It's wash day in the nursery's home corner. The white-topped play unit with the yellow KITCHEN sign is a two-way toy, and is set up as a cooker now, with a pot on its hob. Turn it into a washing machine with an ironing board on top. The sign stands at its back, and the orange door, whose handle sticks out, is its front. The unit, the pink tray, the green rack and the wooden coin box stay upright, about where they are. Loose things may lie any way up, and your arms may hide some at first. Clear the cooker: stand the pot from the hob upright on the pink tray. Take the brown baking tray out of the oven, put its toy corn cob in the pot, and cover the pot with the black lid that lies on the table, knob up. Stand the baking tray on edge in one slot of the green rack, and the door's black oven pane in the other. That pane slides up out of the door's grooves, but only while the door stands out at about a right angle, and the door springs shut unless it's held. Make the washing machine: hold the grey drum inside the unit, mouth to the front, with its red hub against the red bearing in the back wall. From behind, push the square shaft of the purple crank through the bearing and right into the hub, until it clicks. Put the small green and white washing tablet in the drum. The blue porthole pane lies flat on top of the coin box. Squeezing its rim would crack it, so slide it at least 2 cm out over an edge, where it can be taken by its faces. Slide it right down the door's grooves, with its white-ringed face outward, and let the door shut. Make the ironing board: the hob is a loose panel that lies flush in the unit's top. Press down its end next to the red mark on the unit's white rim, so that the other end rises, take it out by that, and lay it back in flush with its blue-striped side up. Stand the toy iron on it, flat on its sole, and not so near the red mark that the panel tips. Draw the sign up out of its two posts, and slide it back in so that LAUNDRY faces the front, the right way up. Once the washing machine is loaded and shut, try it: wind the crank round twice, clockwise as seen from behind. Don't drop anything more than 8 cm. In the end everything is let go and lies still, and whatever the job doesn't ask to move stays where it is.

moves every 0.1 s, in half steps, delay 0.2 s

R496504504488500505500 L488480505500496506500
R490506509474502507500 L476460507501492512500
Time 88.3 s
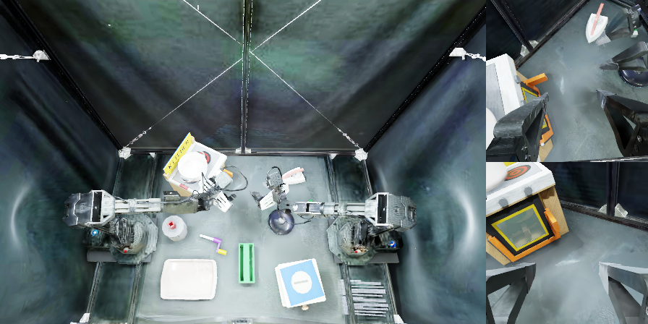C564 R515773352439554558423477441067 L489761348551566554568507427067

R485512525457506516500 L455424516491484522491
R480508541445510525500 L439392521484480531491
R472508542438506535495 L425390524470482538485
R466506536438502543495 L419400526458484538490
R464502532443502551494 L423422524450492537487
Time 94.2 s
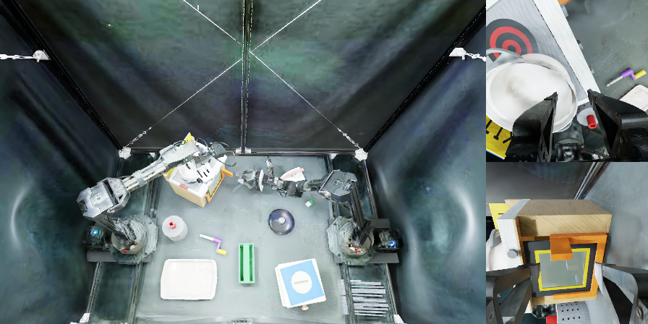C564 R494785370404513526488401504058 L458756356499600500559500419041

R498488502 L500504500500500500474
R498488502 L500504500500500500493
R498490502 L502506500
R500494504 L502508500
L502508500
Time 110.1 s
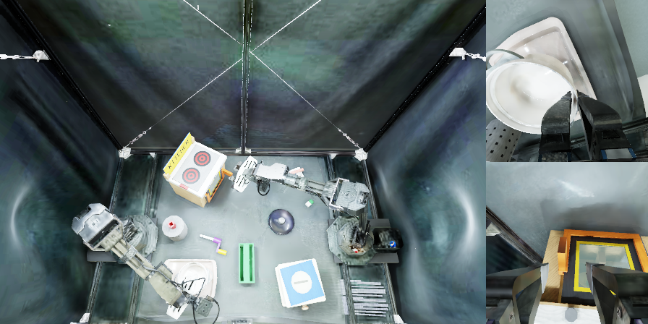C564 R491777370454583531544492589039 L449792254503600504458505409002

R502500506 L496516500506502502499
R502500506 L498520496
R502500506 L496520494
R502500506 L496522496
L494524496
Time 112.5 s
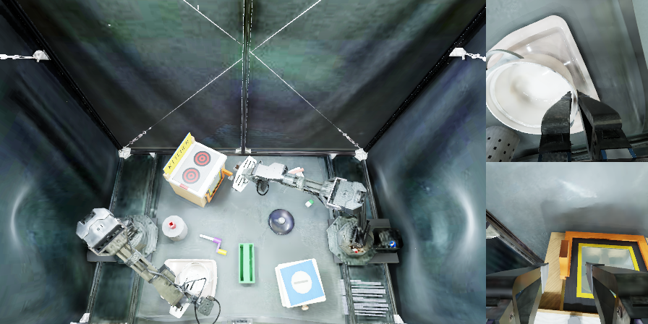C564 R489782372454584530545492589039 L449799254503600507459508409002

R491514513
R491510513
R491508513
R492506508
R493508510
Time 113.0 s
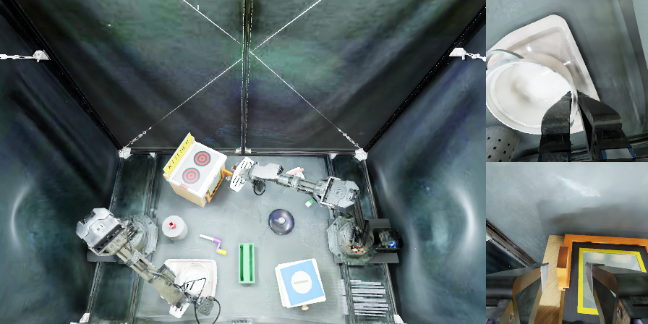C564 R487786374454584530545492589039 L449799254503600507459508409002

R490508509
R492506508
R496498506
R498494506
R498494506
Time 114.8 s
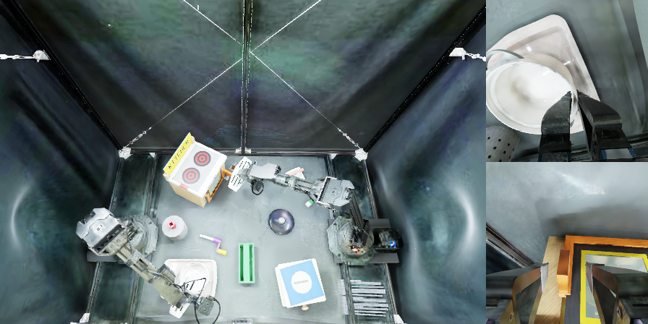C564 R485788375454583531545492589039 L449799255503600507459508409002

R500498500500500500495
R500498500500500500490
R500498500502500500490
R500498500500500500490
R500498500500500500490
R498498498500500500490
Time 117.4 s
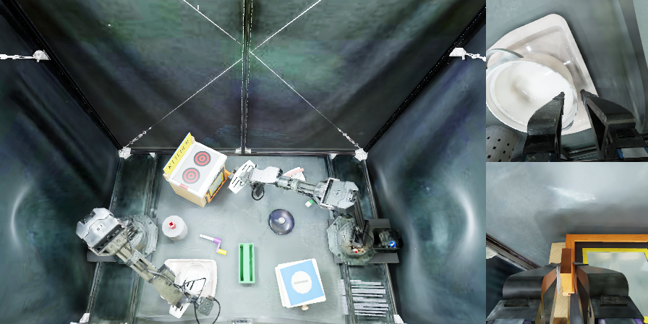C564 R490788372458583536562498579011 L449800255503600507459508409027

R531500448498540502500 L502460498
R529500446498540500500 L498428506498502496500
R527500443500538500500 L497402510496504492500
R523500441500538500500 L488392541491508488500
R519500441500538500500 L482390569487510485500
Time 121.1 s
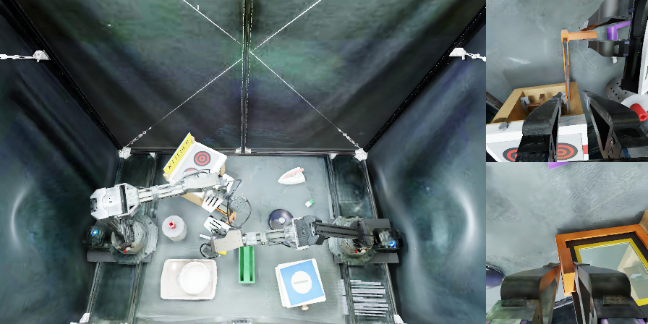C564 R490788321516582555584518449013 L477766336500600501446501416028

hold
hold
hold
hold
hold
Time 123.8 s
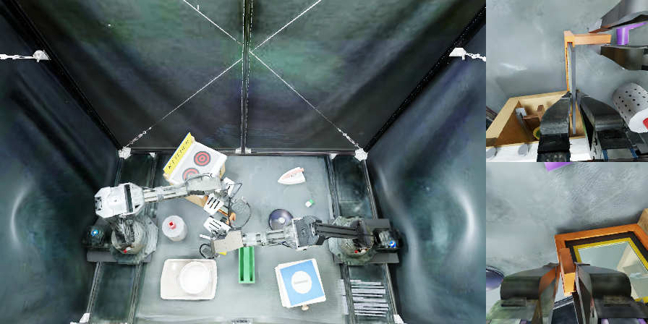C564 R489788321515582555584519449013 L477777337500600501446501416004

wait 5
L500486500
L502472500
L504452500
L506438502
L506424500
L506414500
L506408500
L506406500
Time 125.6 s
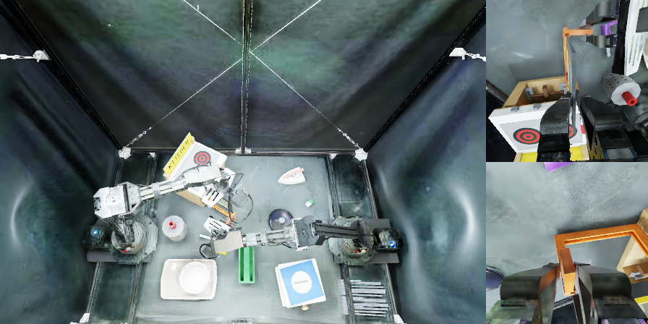C564 R489788321515582555584519449013 L477752337497600500446499416004

L502478498
L502478498502500494498
L504478498502500494498
L502480498502500494498
L504480498502500494498
L504480498502500494498
L502480498502500494498
L502480498502500494498
L504482498
L504482498
L502480498502500494498
L502480498
L502480498502500494498
L502480498502500494498
L504482498
L502480498
L502480498502500494498
L502480498502500494498
L504482498
L502480498
L502480498
L502482498
R502500500500502500514 L504482498
R502500500500502500505 L502480498502500494498
R502498498498500498512 L502480498502500494498
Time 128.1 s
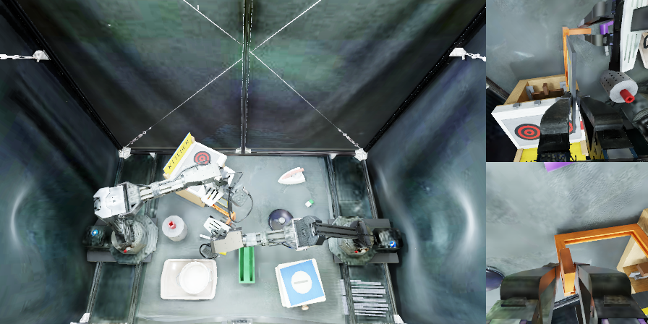C564 R489788321515582555583520448017 L477752337497600500446499416004

R502498498500500498507 L502480498
R502500500500500498517 L504482498
R502498500500500498513 L502480498502500494498
R507474484500500498507 L502480498502500494498
R510452469 L502480498
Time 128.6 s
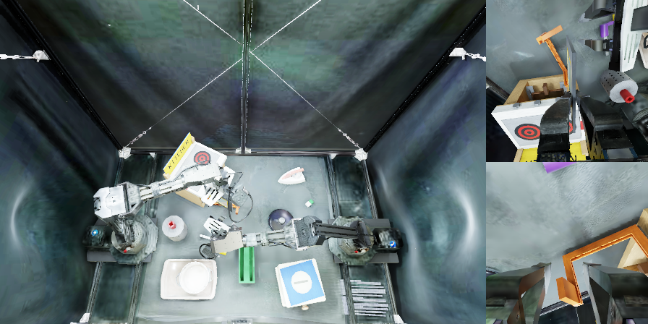C564 R489788320515582555583520448039 L477752337497600500446499416004

R524422461506486494500 L504482498
R534398456513472489500 L502480498502500494498
R546384464523454483500 L502480498
R555388471531446474500 L502480498
R555400481536442468500 L502480498502500494498
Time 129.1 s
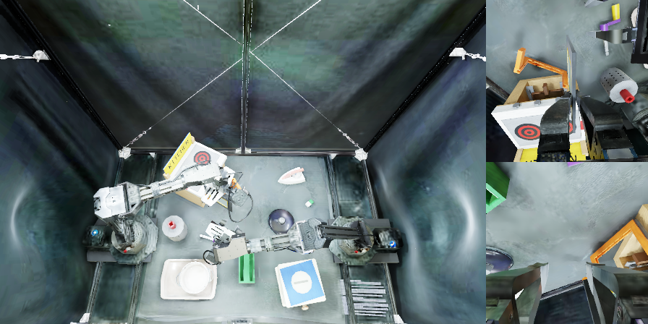C564 R495776314513576563591516461039 L477752337497600500446499416004

R552408489540444468500 L502480498502500494498
R548418493540444466500 L502480498502500494498
R546424496542446464500 L502482498
R544432498544450462500 L502480498502500494498
R542436498546450462500 L504484498
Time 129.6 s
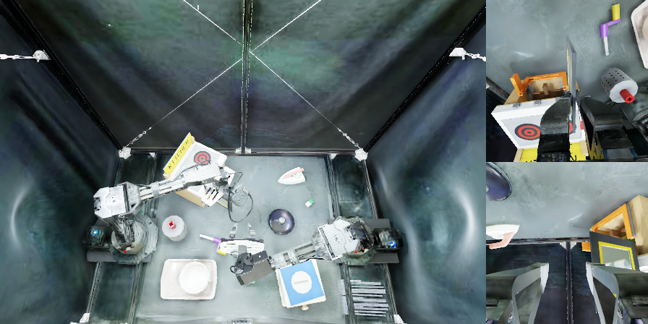C564 R505758311497553584600497506039 L477751337498600500446499416004

R538442500548452459500 L504488498
R536448500550454457500 L502494498
R534456502552456457500
R532460504552460457500
R528466505554462455500
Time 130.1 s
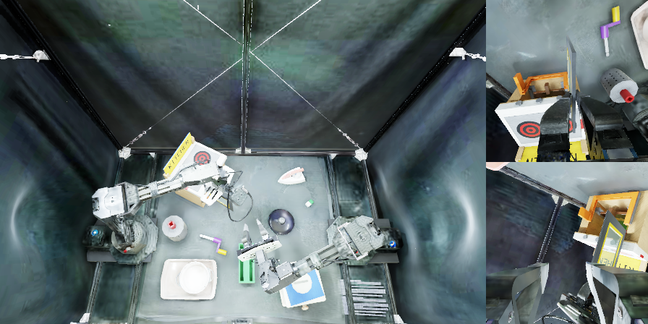C564 R512746311475526593586461534039 L478750337500600501446500416004

R526472505556464453500
R524478507558466453500
R522482507560468453500
R521490511562472453500
R519494511562474453500
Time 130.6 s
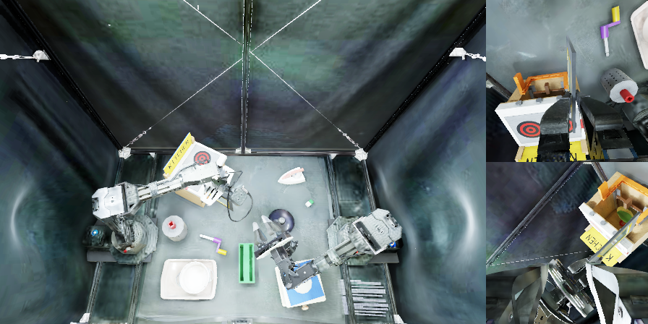C564 R517740313453502589556424531039 L478749337500600501446500416004

R517502513564478451500 L519482489
R515508517564482451500 L539462476
R511516523565486451496 L559488435500524502498
R509522528565488451500 L565520400500546504498
R508530530565492449500 L570542376500562504498
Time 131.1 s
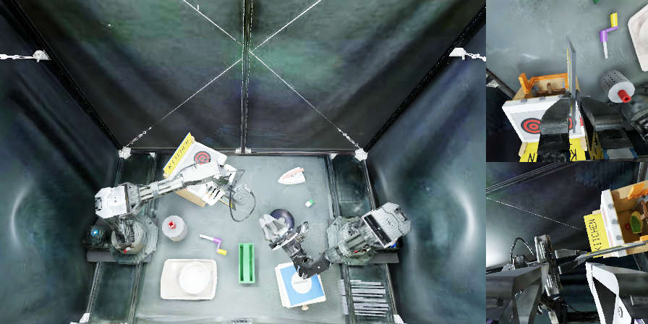C564 R519740314435484574522403499039 L482744333501600501444502417004

R506538530565494449500 L571550368500568504498
R502544534565494447500 L569552370500570504498
R500552536565496447500 L569552372500570504498
R498562540563498445500 L567552372502568504498
R494570540563498443500 L567552370502568504498
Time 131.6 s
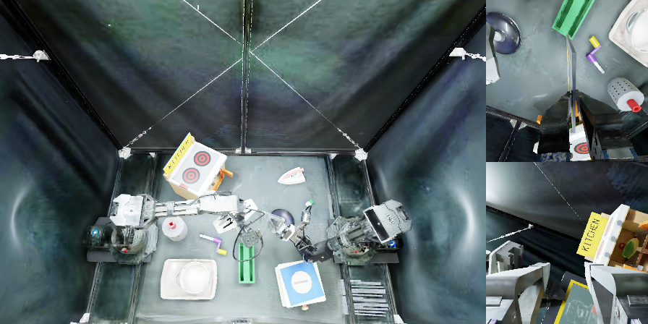C564 R519746320423479560489411455037 L498751305501600501410501456004

R492582544561498441500 L560550381502562504498
R491588549561498441500 L554552391500556504498
R487600553559498441500 L533554434500534502498
R485606555557498441500 L515556473500514502498
R481620561555496439500 L506540498
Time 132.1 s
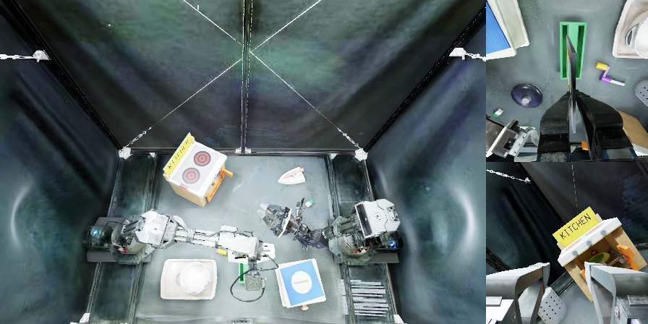C564 R516761328414488550462450422037 L510761281501600502400501499004

R475626565551494441500 L500530504
R477608557538494454500 L496520504
R480588547526496467500 L496518504
R487552527515498481500 L498514504
R495526512510500491500 L498512504
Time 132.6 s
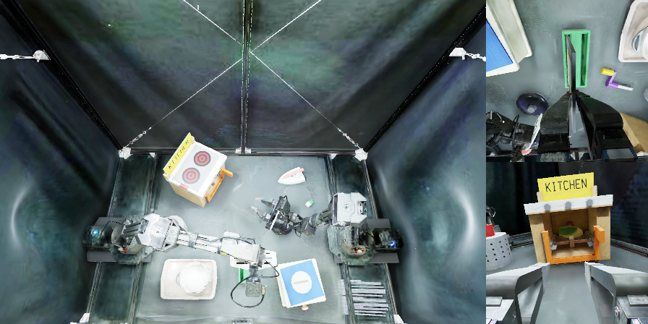C564 R511785340411506545455495411037 L511764280501600502400501500004

R501510510 L498512504
R502506508 L496510504
R504504508 L496512504
R505504510 L498510504
R502504508 L498508506
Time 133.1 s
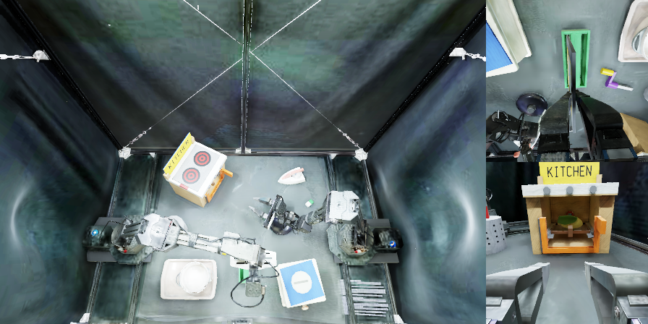C564 R510788340411508544456498410037 L511765280501600502400501500004

R504504508 L498508504
R504504508 L498508504
R504504508 L498508504
R504504508 L498508504
R504504508 L498508504
R502504508 L498508504
R502504508 L498508504
R504504508 L498508504
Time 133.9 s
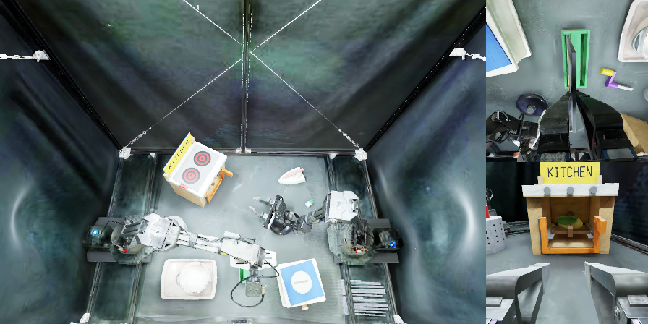C564 R510788340411508544456499410037 L511765280501600502400501501004

R502502508 L498508504
R502502508 L500504504
R502504508 L500506504
R504502508 L500504504
R502502506 L500504504
R502502508 L500504504
R504504508
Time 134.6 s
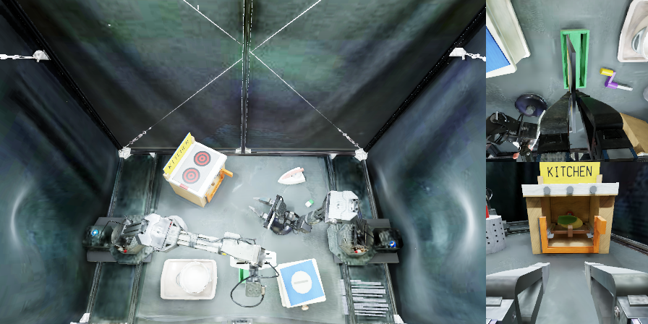C564 R510788340411508544456499410037 L511766280500600502400500500004

R502502508 L500504504
R504502508
R502502506 L500502504
R502502506
R502502506
R502502508
R504502506
R502502506 L498506500
R502502508 L498512502
R504502508 L500508502
R502502508 L502506502
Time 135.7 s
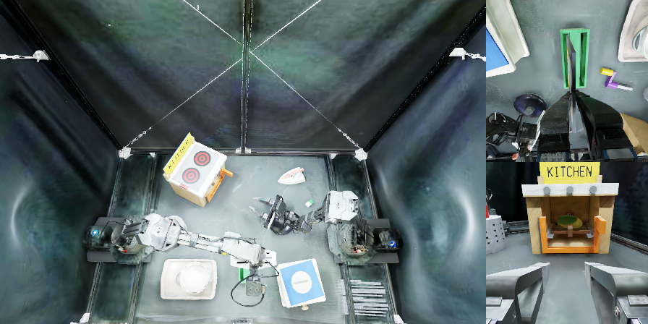C564 R510788340411508544456499410037 L511767280499600502400499500004

R502502506 L500508502
R502502506 L500508502
R504502508 L500508500
R502502508 L500508502
R502502506 L500508502
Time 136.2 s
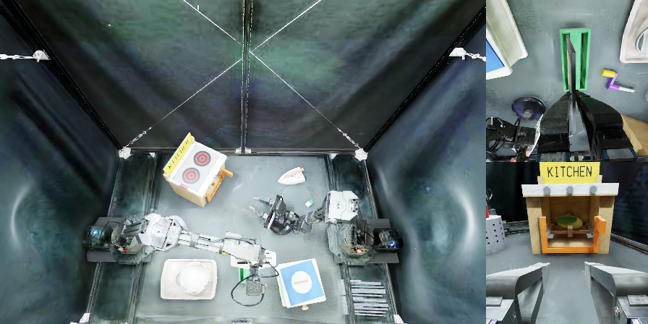C564 R510788340411508544456499410037 L511770281499600502400499500004

R502502508 L500506500
R502502508 L500506500
R502502506 L500506502
R502502506 L500506500
R502502506 L500506502
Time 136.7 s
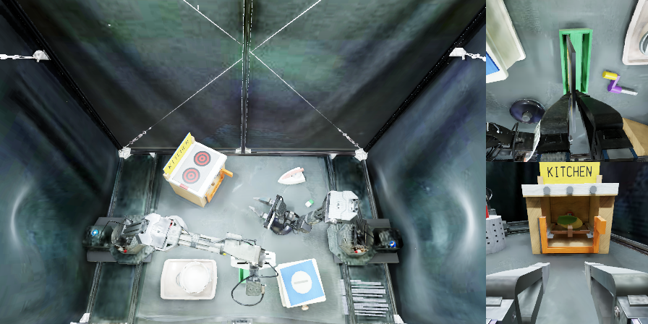C564 R510788340411508544456499410037 L511774281499600502400499500004

R502502506 L500504500
R502502508 L500504500
R502502506 L502502502
R504502508 L502502502
R504502508 L502504502
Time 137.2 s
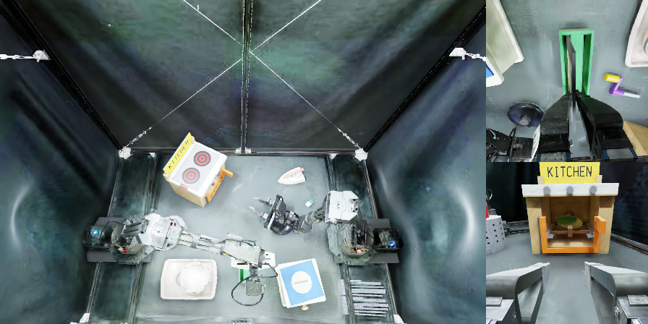C564 R510788340411508544456499410037 L511778281499600502400499500004

R502502506 L502506500
R502502508 L500504502
R504502508 L500506502
R504502508 L500508502
R502502506 L500500500
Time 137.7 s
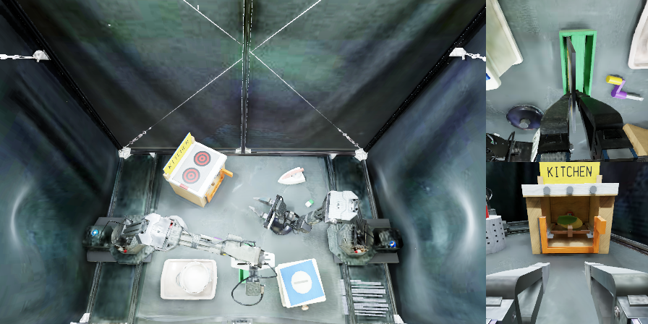C564 R510788340411508544456499410037 L511780281499600502400499500004

R502502506 L500500500
R504502506 L498500500
R504502506 L498498500
R502502506 L498496498
R502502508 L498494498
R502502506 L498494498
R483504517 L500494498500500500514
R461506528 L500494498500500500508
R442508541 L502492498500500500515
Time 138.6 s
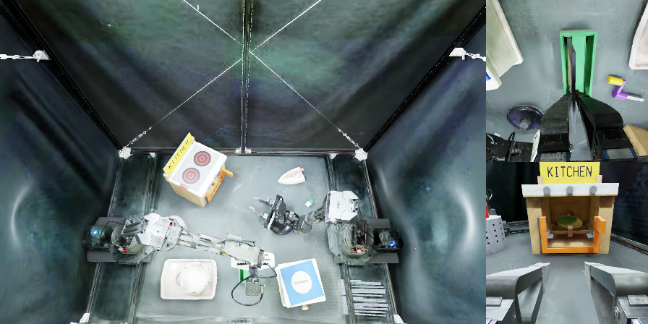C564 R509788341411508544456499410037 L511780281499600502400499500006

R432508546 L502494498500500498509
R430510546 L504492498500500498506
R452508535 L504492498
R450506533 L504482498
R440506537 L506470498
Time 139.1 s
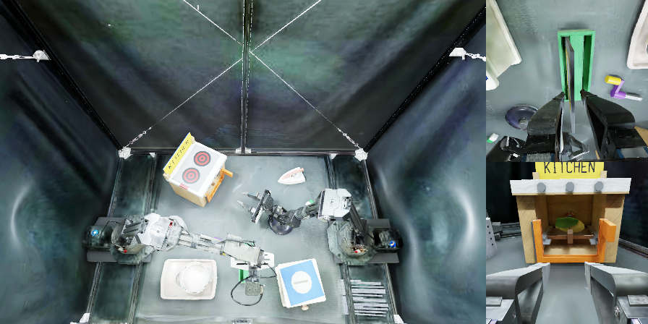C564 R495789348411508545455499411037 L510780281498600502400498500021

R430506546 L506462498
R450504537 L506468498
R452502535 L500452508500502496500
R444502537 L495432516500506496500
R456502532 L497436516500504496500
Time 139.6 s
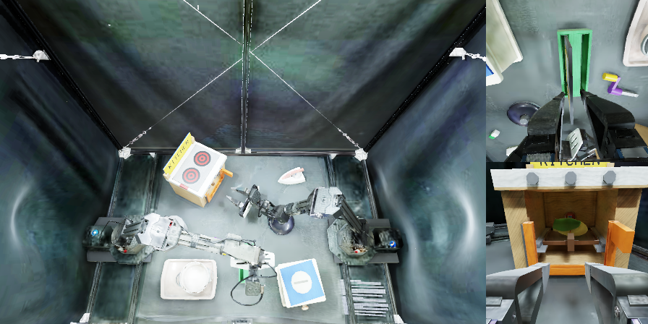C564 R483791354411509544455499411037 L510775281498600502400498501021

R469500528 L488438537498508494512
R473496523 L479444555498516494512
R473496525 L468448572498518494507
R481496523 L475462555500512494500
R491496517 L473466553500512496515
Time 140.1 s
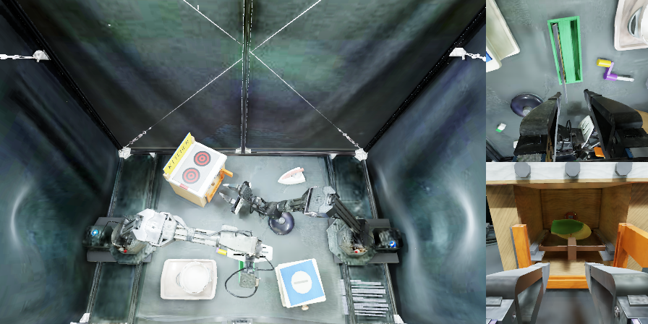C564 R475792358411509544456499410037 L506767290498600502401498512032

R499494512 L469466556500518496515
R499494510 L464460570500518496509
R501494510 L475468555500510496500
R501494510 L473468553500512498516
R501492510 L469468556500518498516
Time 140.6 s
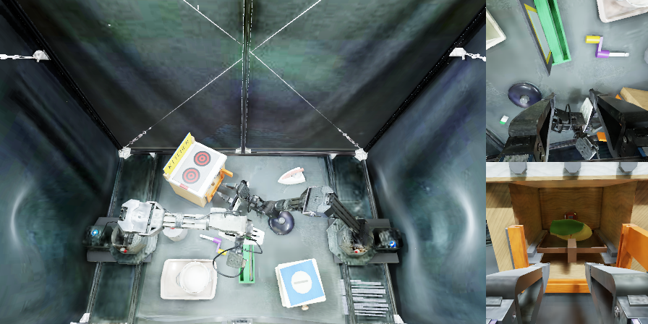C564 R474792358411509544455499410037 L500761303499600501403499523047

R501492510 L462464570500518498509
R501492510 L471470554500510498500
R501492510 L471472552500512498506
R500494508 L470474548500514500506
R498496504 L471474552500514498500
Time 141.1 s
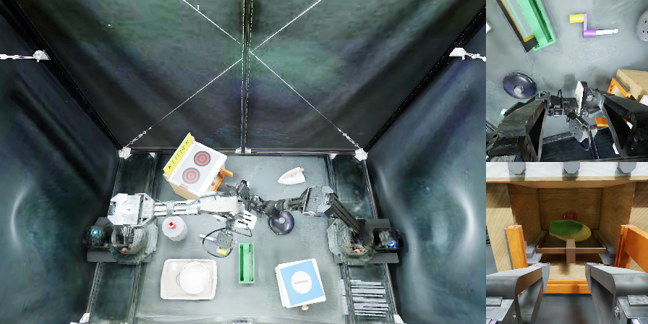C564 R474792359411508545455500411037 L495757314500600501406500535064

L474478547500510498500
L478480537500508498500
L481484525500506500500
L485486519500506500500
L487488517
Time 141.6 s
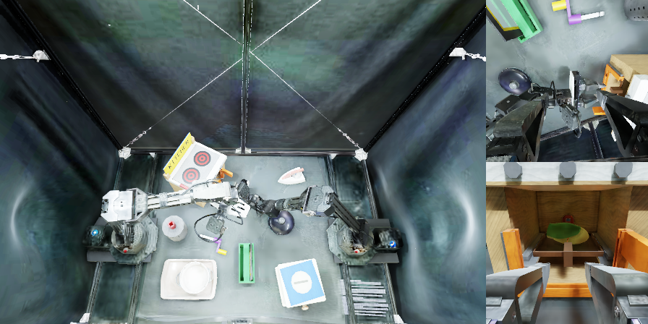C564 R473791360411508545455500411037 L490753324501600501410500543067

L489490517500504500500
L489490515
L489488515500504500500
L489488515
L492490508500502498500
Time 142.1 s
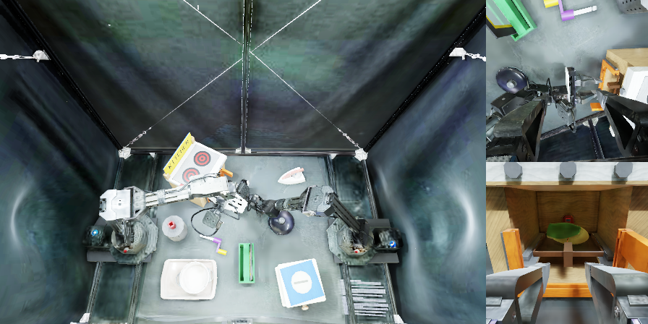C564 R473791360411508545455500411037 L488751327500600501412500547067

L494492504
L496496500
L496496500
L498496500
L496496502
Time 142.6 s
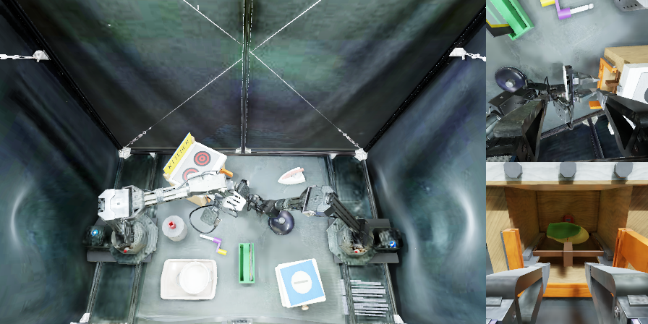C564 R473791360411508545455500411037 L487751328501600501412500547067

L498498500
hold
hold
L500496500
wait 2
L500496498
hold
R486502505
R473504511
R467504518
R471502520
R479502515
R483500515
R485500513
